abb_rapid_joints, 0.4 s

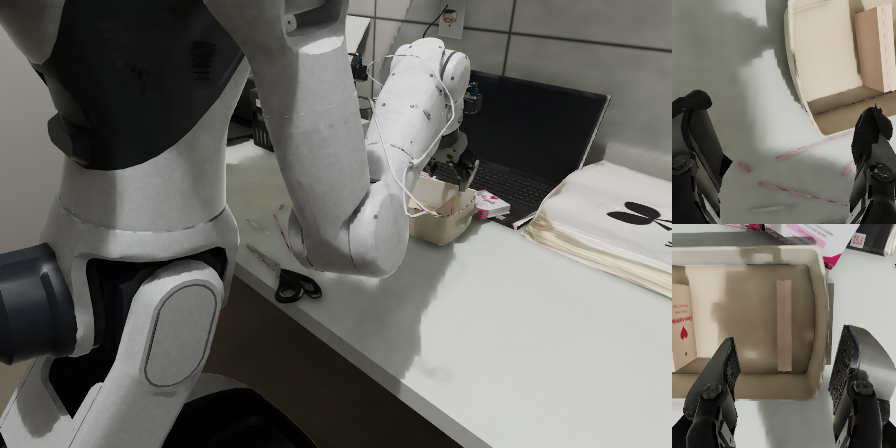R joints -74 -77 71 -111 -81 11 83, 449 -154 115, 52 11 -85, 20 -98 0, 66. L joints 60 -67 -47 -115 67 48 -88, 397 86 139, 42 -14 -90, -5 -99 13, 86. Camera -298 -645 492, 60 64 -48, 73 -68 0
T_ROB_R: MoveAbsJ [-73.7,-77.5,71.4,-111.2,-81.0,11.5,83.3], vmax, fine, tool0;
T_ROB_R: g_MoveTo 65.9;
T_ROB_L: MoveAbsJ [60.0,-66.5,-46.5,-115.1,66.9,48.4,-87.5], vmax, fine, tool0;
T_ROB_L: g_MoveTo 86.5;

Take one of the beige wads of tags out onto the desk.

T_ROB_R: MoveAbsJ [-73.4,-76.5,70.6,-111.1,-79.8,12.8,82.8], vmax, fine, tool0;
T_ROB_R: g_MoveTo 65.4;
T_ROB_L: MoveAbsJ [58.3,-73.7,-45.8,-107.7,67.2,53.6,-87.2], vmax, fine, tool0;
T_ROB_L: g_MoveTo 56.2;
